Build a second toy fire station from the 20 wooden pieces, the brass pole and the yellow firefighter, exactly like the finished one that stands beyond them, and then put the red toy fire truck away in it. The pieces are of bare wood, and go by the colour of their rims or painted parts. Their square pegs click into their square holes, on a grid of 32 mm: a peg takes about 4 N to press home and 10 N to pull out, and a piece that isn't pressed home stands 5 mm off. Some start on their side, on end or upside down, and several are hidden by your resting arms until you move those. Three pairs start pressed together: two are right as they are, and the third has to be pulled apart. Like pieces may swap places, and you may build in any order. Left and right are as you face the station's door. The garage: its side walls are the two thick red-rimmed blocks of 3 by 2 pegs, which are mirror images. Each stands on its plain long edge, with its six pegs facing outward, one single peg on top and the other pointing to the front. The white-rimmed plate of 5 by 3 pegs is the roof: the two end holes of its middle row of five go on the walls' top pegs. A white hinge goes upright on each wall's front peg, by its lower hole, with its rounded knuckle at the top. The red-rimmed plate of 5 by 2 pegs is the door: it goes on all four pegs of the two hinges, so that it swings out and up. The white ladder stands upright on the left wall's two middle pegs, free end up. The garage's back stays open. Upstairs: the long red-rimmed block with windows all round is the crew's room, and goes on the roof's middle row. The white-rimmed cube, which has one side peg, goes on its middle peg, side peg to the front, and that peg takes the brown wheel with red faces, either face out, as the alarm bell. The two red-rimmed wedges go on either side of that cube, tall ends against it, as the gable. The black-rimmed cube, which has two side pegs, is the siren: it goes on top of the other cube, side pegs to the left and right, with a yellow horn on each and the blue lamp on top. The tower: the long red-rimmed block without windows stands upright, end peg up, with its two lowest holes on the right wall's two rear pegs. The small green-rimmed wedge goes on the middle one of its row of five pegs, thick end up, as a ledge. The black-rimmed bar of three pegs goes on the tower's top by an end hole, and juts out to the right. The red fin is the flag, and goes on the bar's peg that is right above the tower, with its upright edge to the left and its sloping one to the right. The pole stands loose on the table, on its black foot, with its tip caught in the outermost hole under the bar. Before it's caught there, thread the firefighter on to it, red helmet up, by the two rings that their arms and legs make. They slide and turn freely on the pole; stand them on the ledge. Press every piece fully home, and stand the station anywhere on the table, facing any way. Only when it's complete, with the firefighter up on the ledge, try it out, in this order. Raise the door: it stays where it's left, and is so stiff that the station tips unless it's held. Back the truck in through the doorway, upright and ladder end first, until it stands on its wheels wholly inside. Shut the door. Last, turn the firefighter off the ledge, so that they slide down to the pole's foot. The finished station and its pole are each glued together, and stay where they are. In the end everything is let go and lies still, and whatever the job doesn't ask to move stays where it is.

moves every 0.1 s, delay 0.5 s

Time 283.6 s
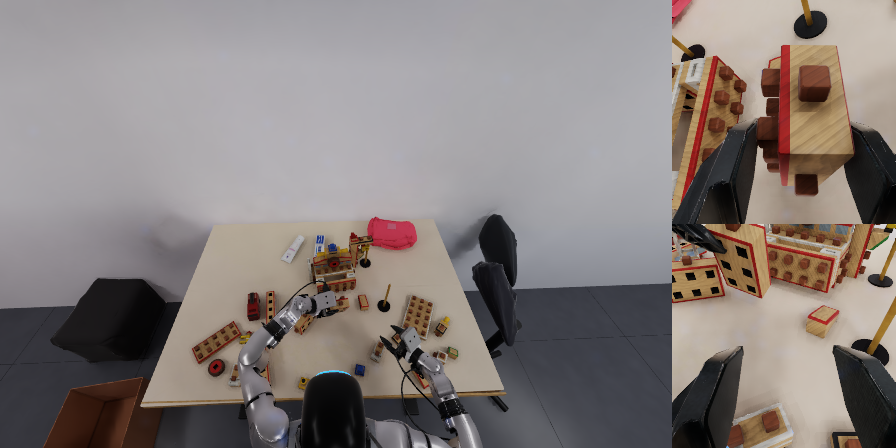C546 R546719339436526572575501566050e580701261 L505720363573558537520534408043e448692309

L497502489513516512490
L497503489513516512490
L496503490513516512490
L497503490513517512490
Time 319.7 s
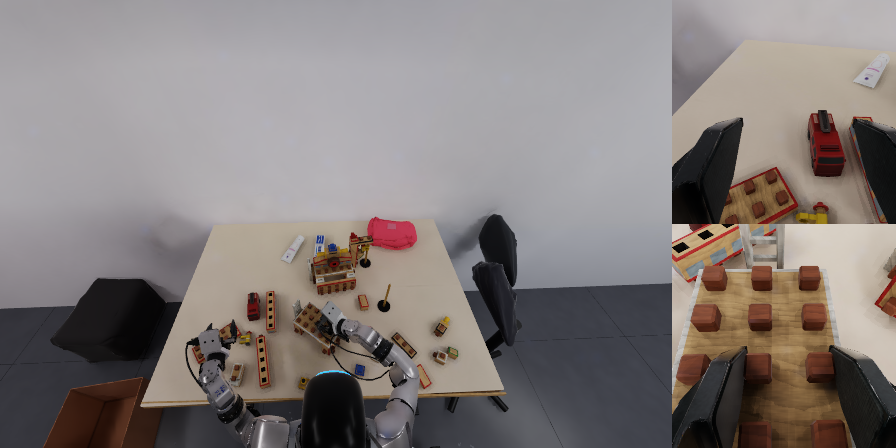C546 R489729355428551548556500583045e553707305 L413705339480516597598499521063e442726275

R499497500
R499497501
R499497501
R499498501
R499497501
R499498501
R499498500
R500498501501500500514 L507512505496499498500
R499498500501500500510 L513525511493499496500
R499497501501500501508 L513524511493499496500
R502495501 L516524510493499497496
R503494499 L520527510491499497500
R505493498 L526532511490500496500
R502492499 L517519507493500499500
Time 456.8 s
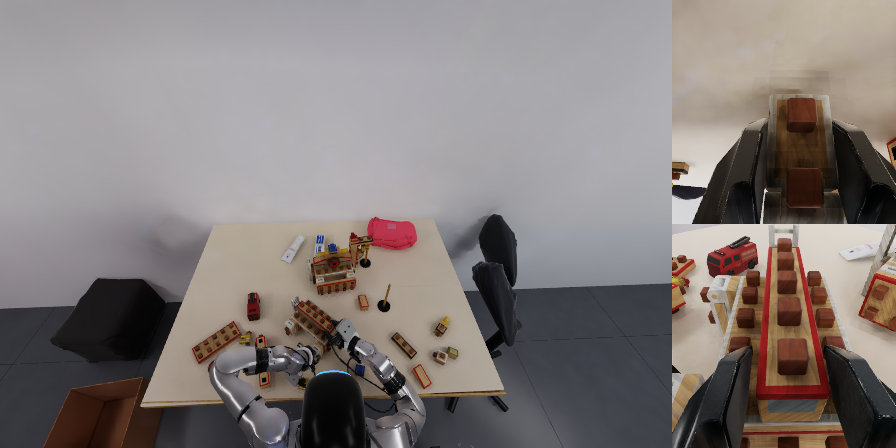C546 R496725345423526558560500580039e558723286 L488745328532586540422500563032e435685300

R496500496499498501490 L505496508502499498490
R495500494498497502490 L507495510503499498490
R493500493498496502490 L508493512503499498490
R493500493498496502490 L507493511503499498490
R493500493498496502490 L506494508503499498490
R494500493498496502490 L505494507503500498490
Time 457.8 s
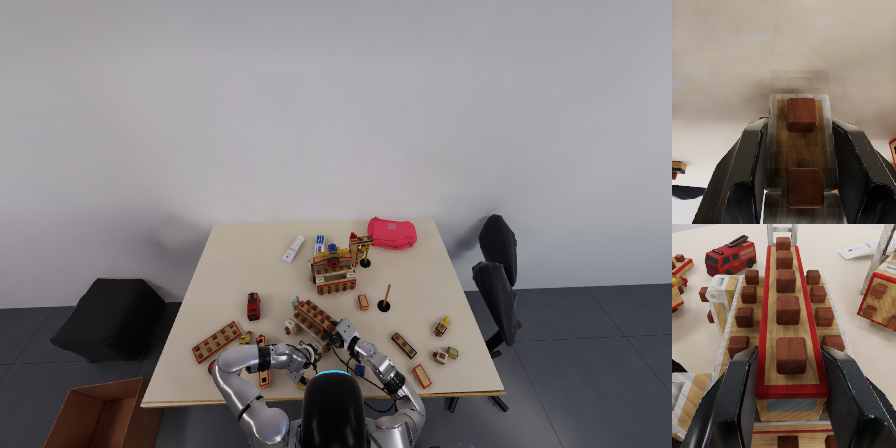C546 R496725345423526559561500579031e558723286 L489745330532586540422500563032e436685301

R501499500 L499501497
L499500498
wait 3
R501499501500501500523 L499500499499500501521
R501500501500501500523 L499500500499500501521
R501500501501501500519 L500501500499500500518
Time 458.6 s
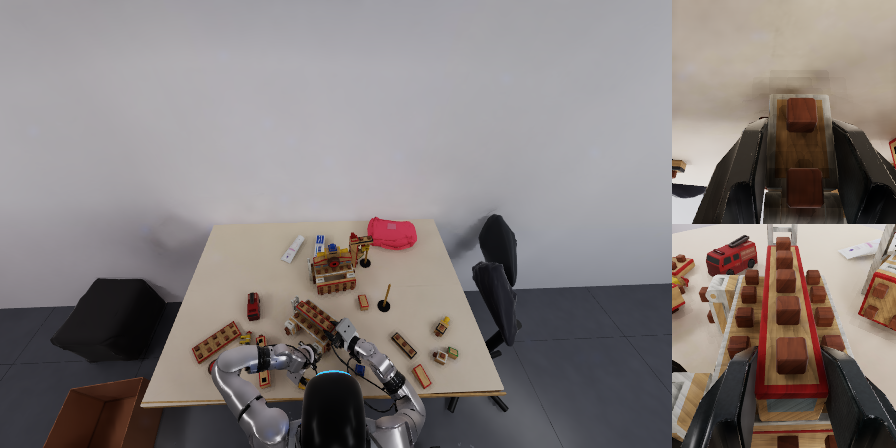C546 R496725345423526558561500580031e558723286 L489745329533585540422500562032e436685301

hold
hold
R501501501
R501501501
R504500498 L499497497
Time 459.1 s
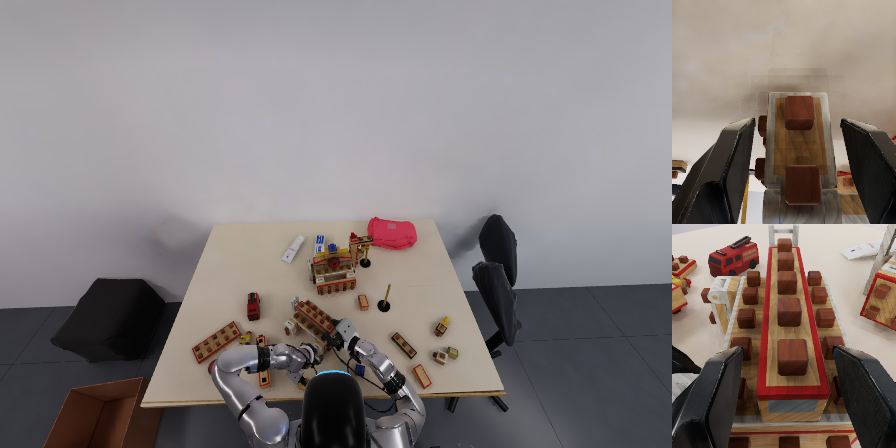C546 R496724345423526558560501580049e558723286 L489744329532586540422500563049e436685301

R507499496 L497493496
R512498493 L496488493
R514496491 L496485492
R516495488 L496482490
R517494487 L494481490
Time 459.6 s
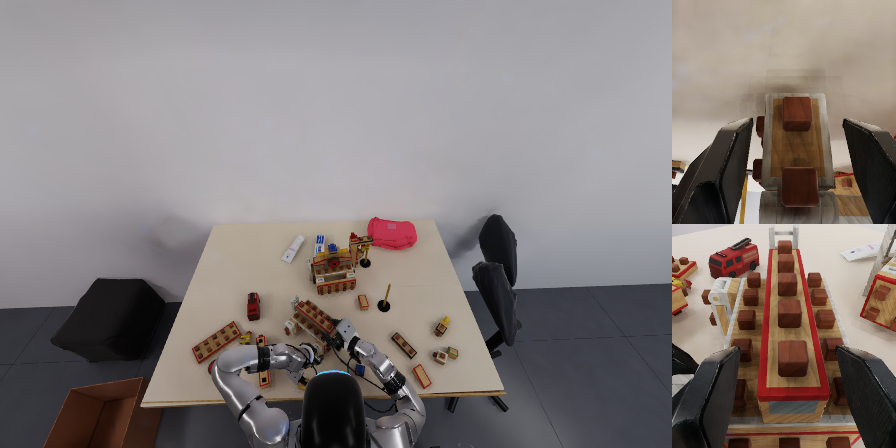C546 R496724345423525558560500580052e558723286 L488744330532586540422500563051e436684301

R512495492 L485477492500499500500
R505496497 L476475495
L478479496499499500500
R502501500 L477483502499496499500
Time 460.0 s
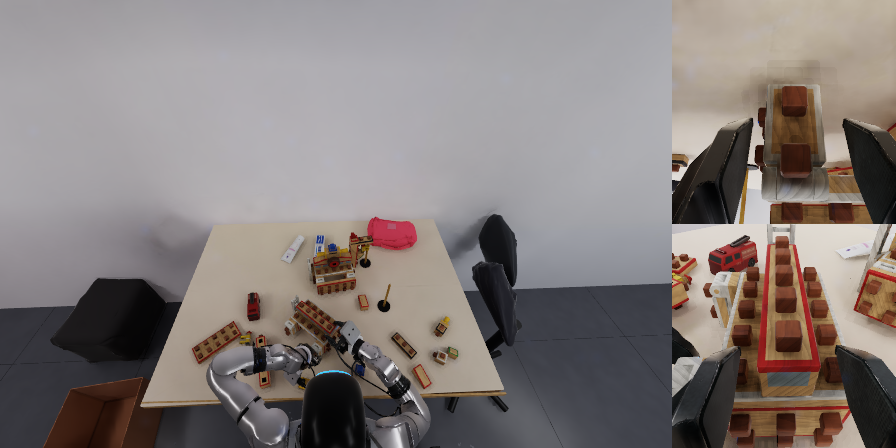C546 R499724343423526559561500579052e561722284 L487741328532586540422500562051e434682299

R502501501 L474484507500493499500
R502502501 L467482514501490499500
R502502501 L467485518501488499505
R502502501 L467488522500486498505
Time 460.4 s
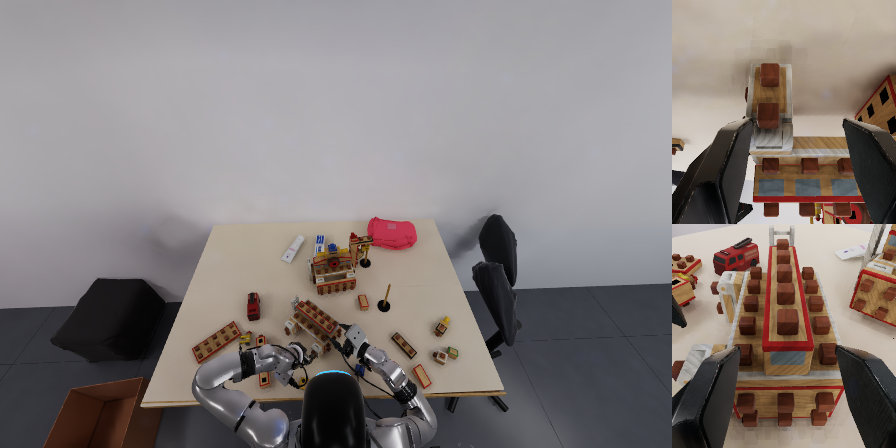C546 R503722339423525559561500580052e564721280 L481733327531585542420499560051e430677292

R502502501 L469490522501486498500
R502502501 L467492523501484498500
R502502501 L465493523501483499500
R502502501 L470495520501485499500
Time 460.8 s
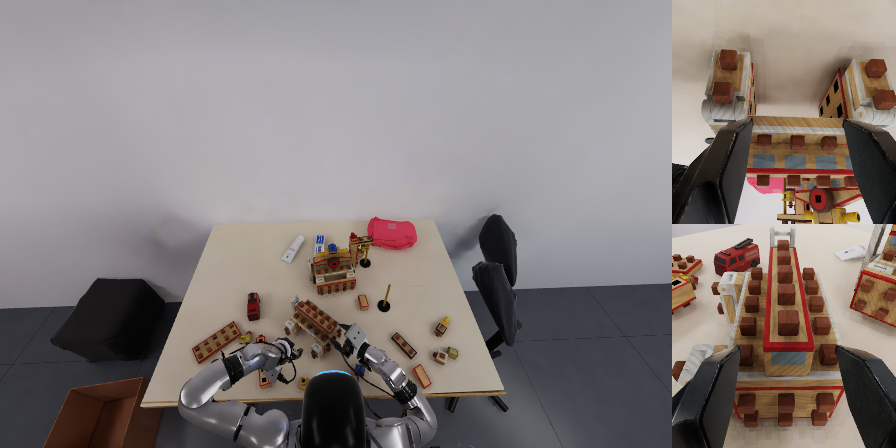C546 R503722339423525559560500580052e564721280 L472727328529585545416499554051e427673283

R502502501 L468497517500484499505
L466498517500483498505
L471499513499485498500
L469500511499485498500
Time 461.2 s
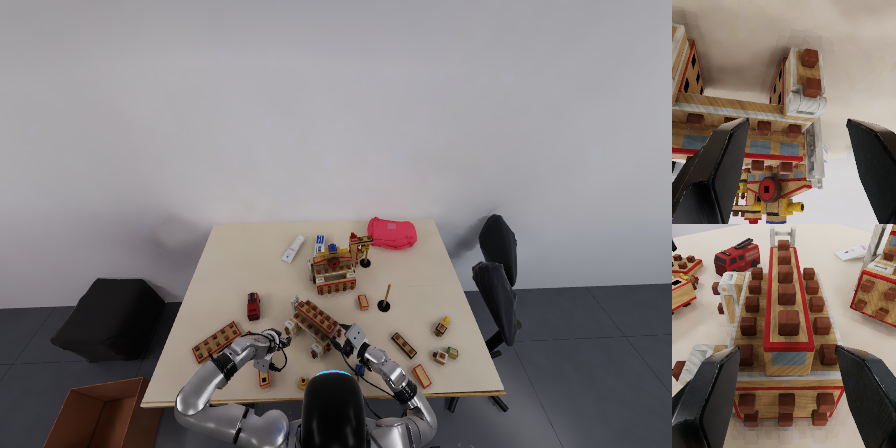C546 R503722339423525559560500580052e564721280 L459723337521584551407500537056e426673280

L465500509499483498500
L470500508499485499500
L469501505499485499500
L465502504499483499500
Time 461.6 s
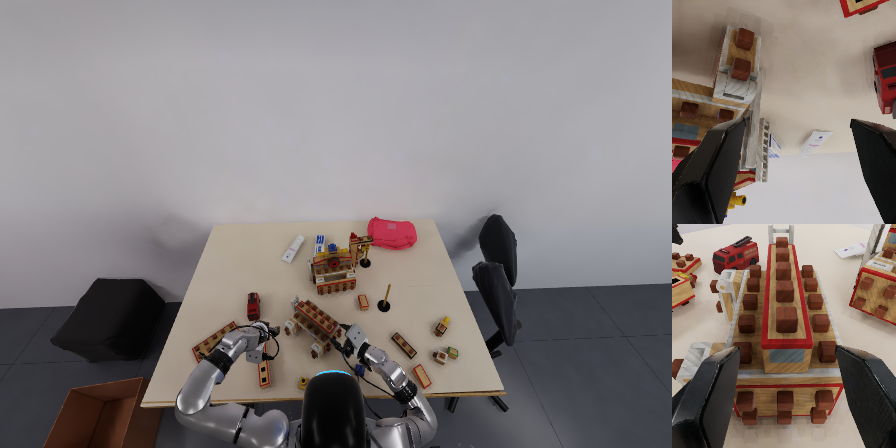C546 R503722339423525559561500579052e564721280 L448722343511583554402501519060e426673281

L469502502499485499500
L467502500499484499500
L464503497499483499500
L470503497499485499500
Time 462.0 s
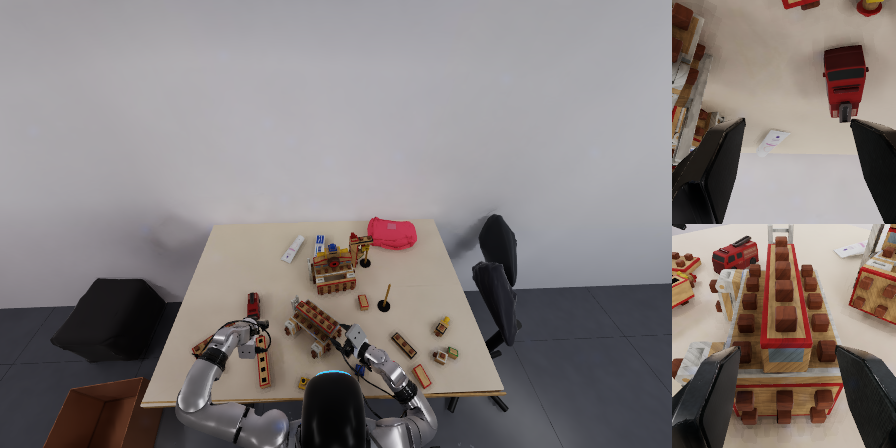C546 R503722340423525559561500579052e564721280 L437722346503584555400503501060e426673281

L469504494499484499500
L465505491499482499500
L470504492499485500500
L470505489499484500500
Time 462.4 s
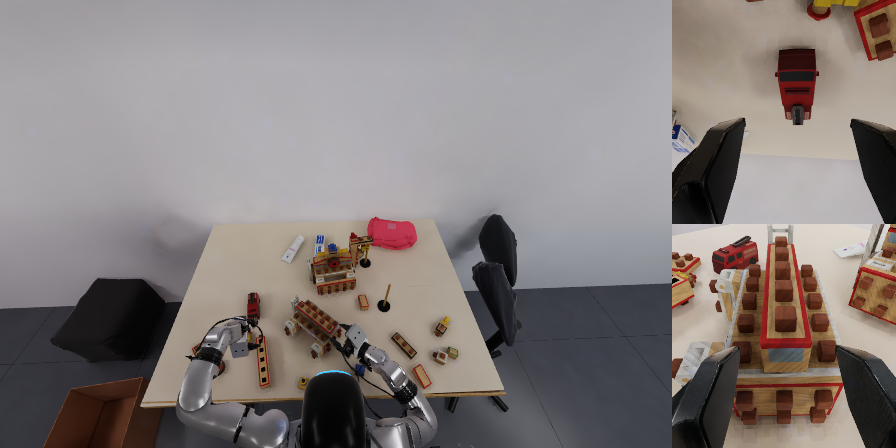C546 R503722340423525559561500579052e564721280 L426723346494584554401503483060e426674281

L469508485499482500500
L475507487499485499500
L481510488499486499500
L486514489499487499500
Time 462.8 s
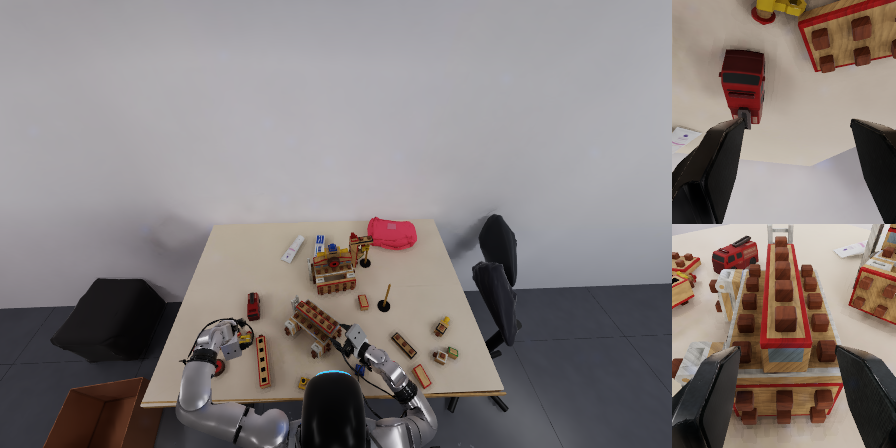C546 R503722340423525559561500579052e564721280 L417725345486585550405503468060e426674281

L488516488499487500500e497508496
L491511491500490500500e497507496
L497506499502494500500
L502500507504497499500
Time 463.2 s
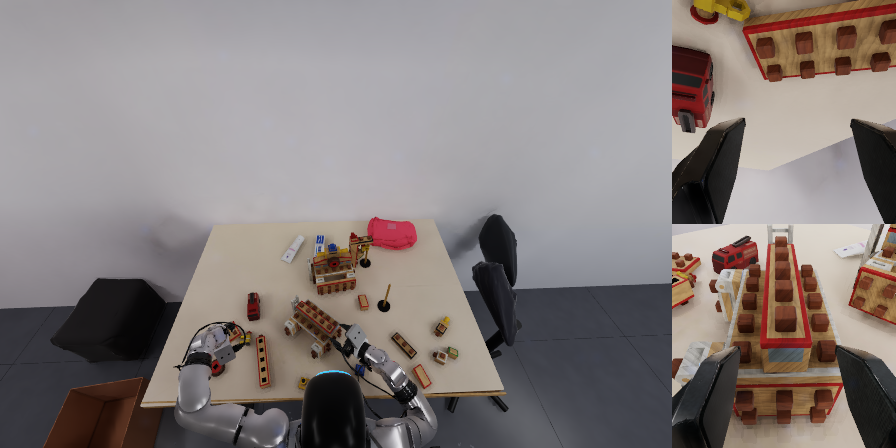C546 R503722340423525559561500579052e564721280 L407728340476586545413502450060e425675280

L502504504502497500500
L503506502
L502507501
L502508500500498500500
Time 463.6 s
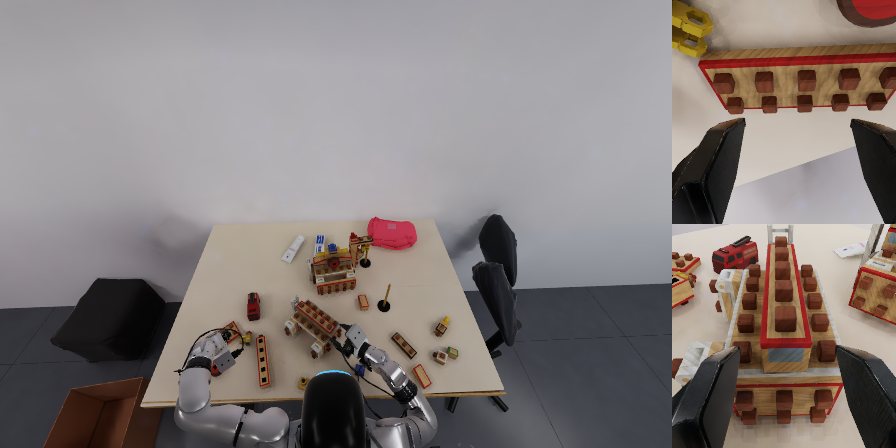C546 R503722340423525559561500579052e564721280 L403735335471588538421500439060e425677279

L501508499500497499500
L500504499
L499501499
hold
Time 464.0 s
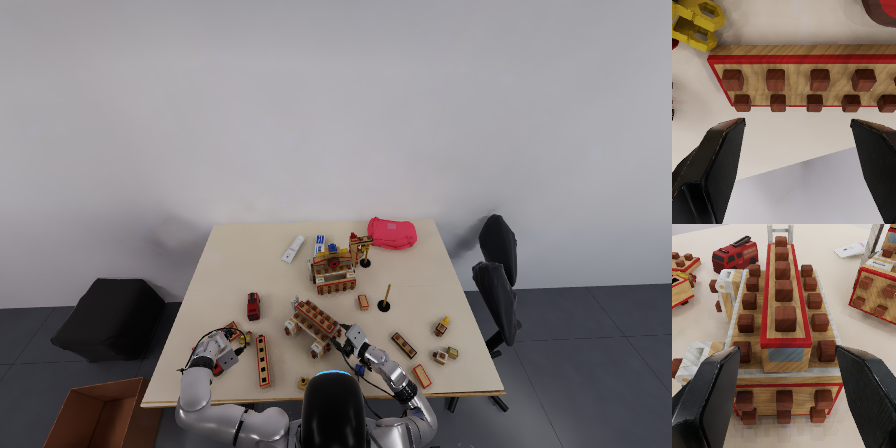C546 R503722340423525559561500579052e564721280 L404736337470587539422501438060e425678280

hold
L496507502
L493512505500499501500
L491510504
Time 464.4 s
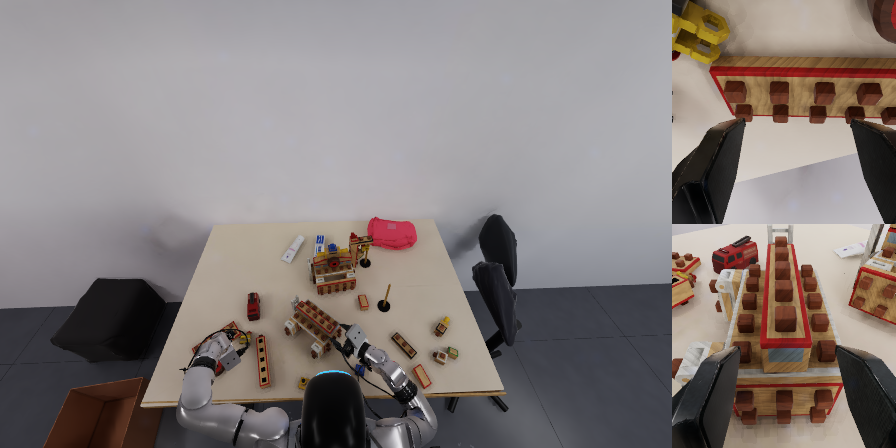C546 R503722340423525559561500579052e564721280 L405739337470587539423502436060e425679280

L491507503
L490506502
L491508503
L492505501
L492504501
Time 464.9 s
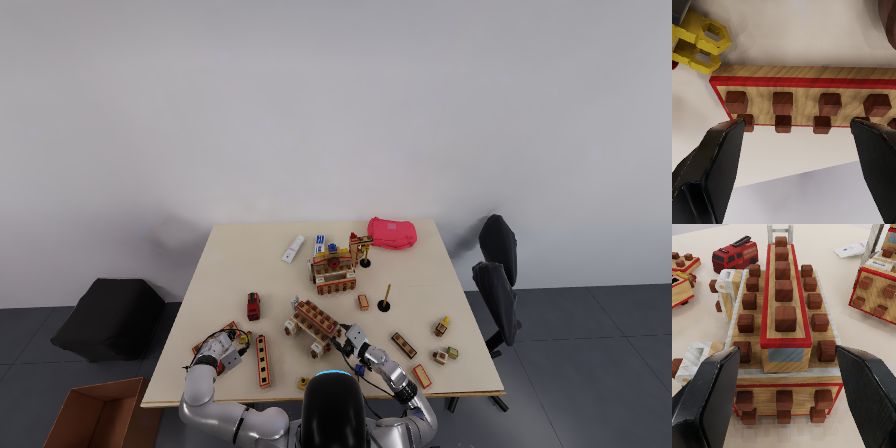C546 R503722340423525559561500579052e564721280 L405742338471588538423502436060e425681282

L492504501
L492505501
L493505500
L494504500499499502500
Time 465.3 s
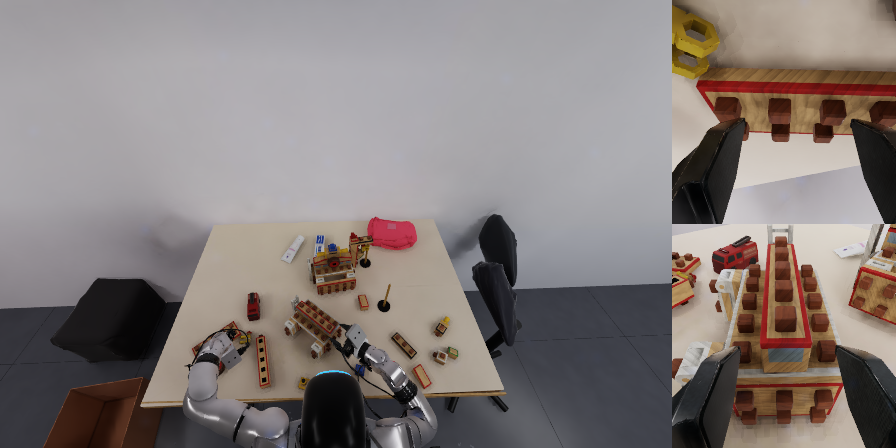C546 R503722340423525559561500579052e564721280 L404744339470587539423502436060e425682284

L494502499
L495501499
L496500498
L496500498
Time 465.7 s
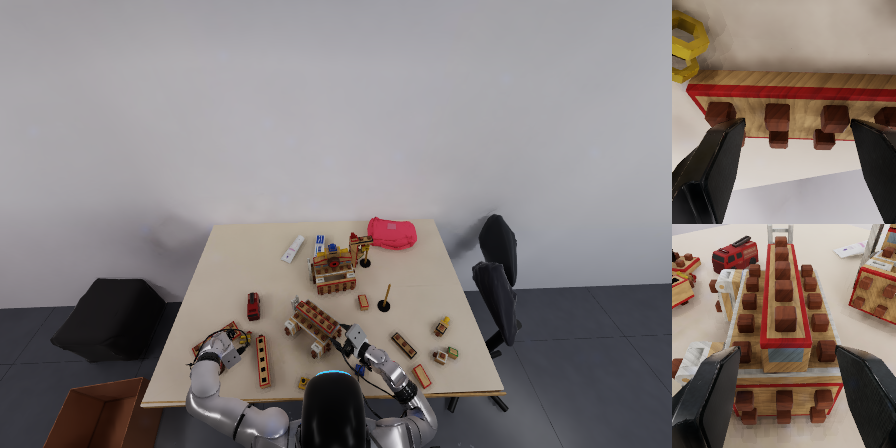C546 R503722340423525559561500579052e564721280 L402746340470587539424503436060e426684286

L496500498
L496500498
L496499498
L496500498
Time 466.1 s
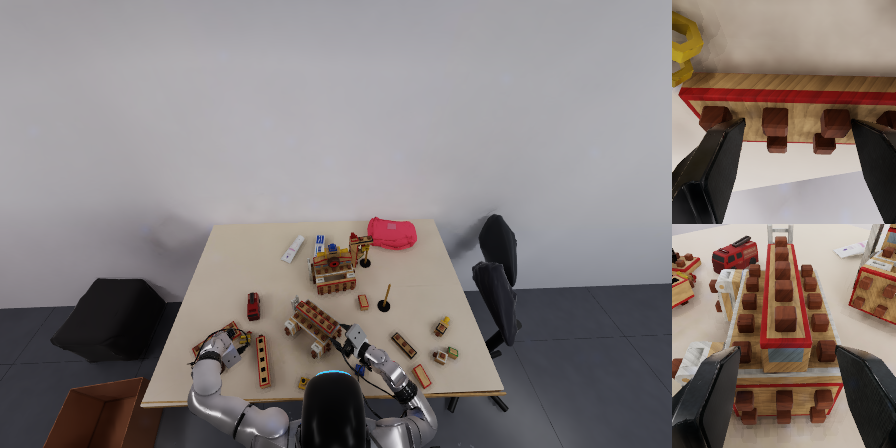C546 R503722340423525559561500579052e564721280 L402747341470587539424502435060e426685287

L496500498
L496500498
L496500498
L496499498
L496499498
L495499497
L493499496
L493499496
L493499496
L494499496499499502460
L494499496499499502460
L496499498500500501460
L497499498500500501460
L497499498500500501460
L497499498500500501460
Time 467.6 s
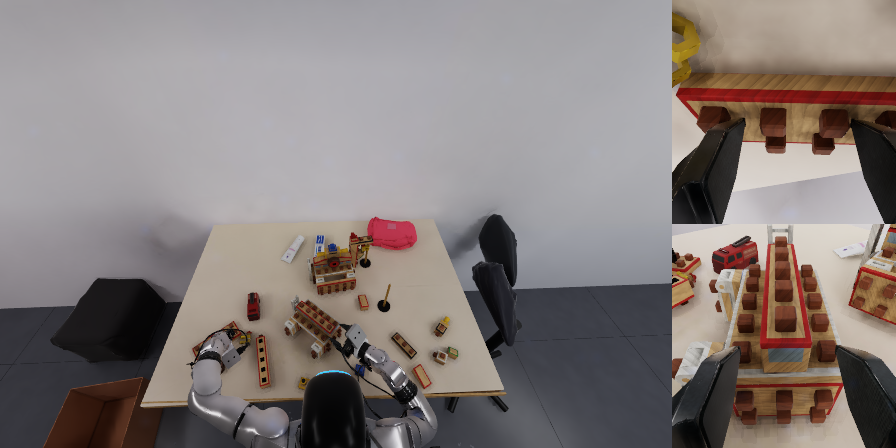C546 R503722340423525559561500579052e564721280 L401747341469587539424502435054e426685287

L497496499
L497493499
L497489499
L497485500
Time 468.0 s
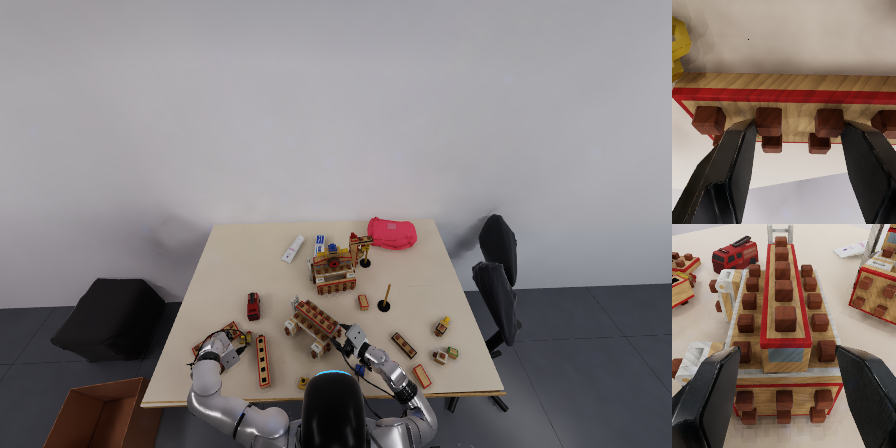C546 R503722340423525559561500579052e564721280 L401747340469587539424502436046e426685287

L498481500
L499479501
L500486501
L500493501
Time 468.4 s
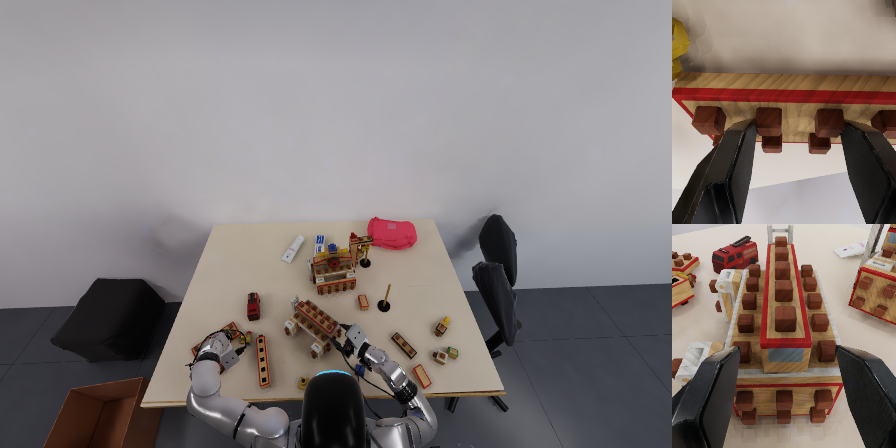C546 R503722340423525559561500579052e564721280 L401746340469587538423501436046e426684286

L499497501
L498496501
L498497501
L498496501
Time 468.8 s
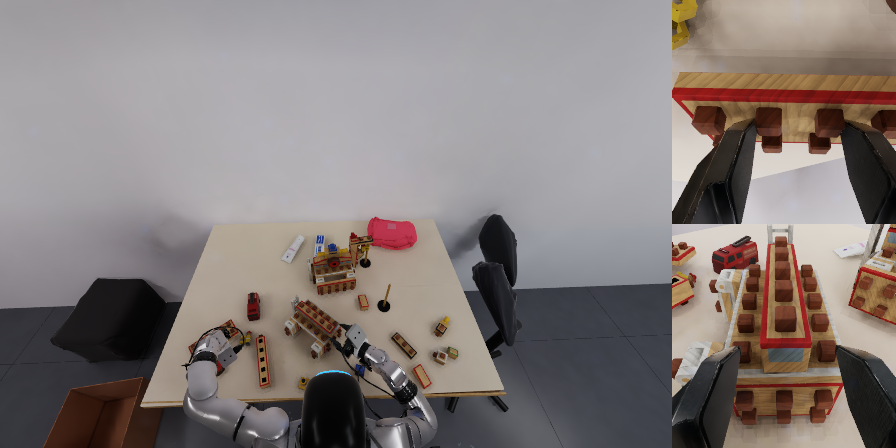C546 R503722340423525559561500579052e564721280 L401741340469587538423501436046e426682285

L498496502
L498497502
L499497502
L499496502
L499497502
L499497502
L498496502
L498496502
R498494501497500496500 L500482506501496497490
R496488502494500493500 L502468510501493493490
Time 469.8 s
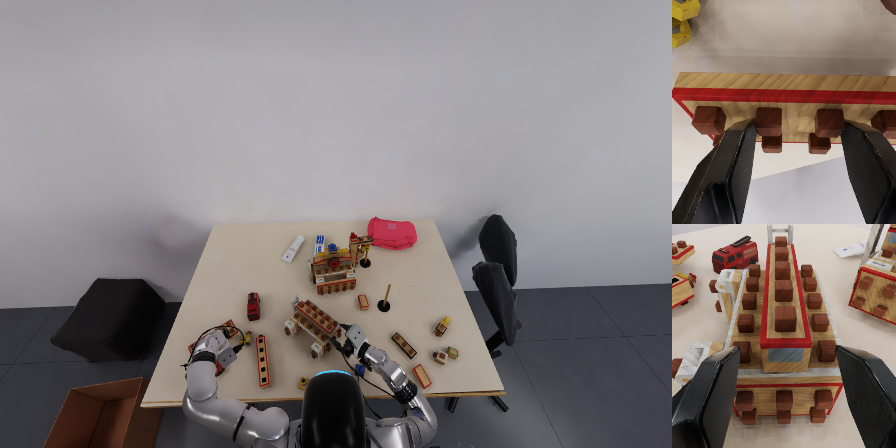C546 R503722340423525559561500579052e564721281 L401740339469587538423501436046e426681285

R495487501493499493500 L503465510501492491490
R492491502489499490500 L509468508500491487490
R488490505487500487500 L512466508500489485490
R491495504489500489500 L511474507501491488490
R493501504487500488500 L513479504501490487490
R491499508487500486500e479470531 L516480502501489485490
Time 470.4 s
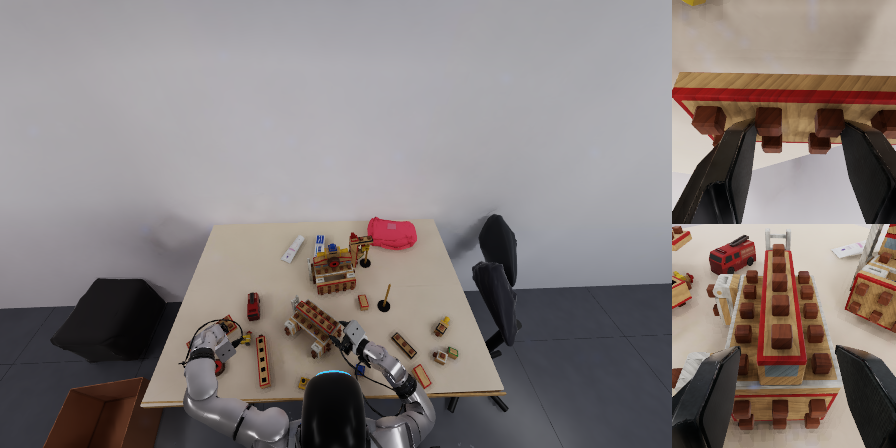C546 R502719341425530558561498579052e563719286 L401733342470588537426504433046e426680286

R484493509486499484500e473459535 L523479505503487481490
R486500508483499482500 L525481504503487480490
R485505507482499482500 L528485504503487479490
R486505509483500483500 L528489501502486480490
